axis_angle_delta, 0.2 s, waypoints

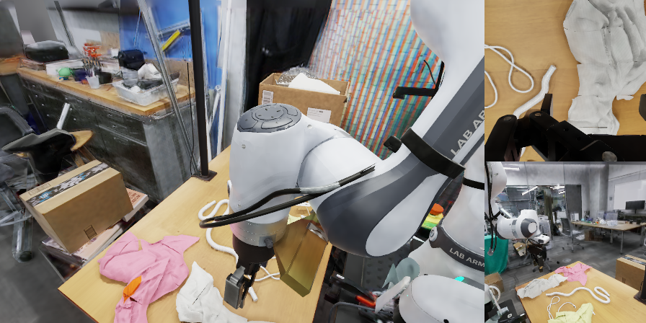R 361 305 166, 0 0 -100, 2 100 0, 87. Camera 260 536 609, 41 -73 -55, -86 -51 3

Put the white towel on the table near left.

done
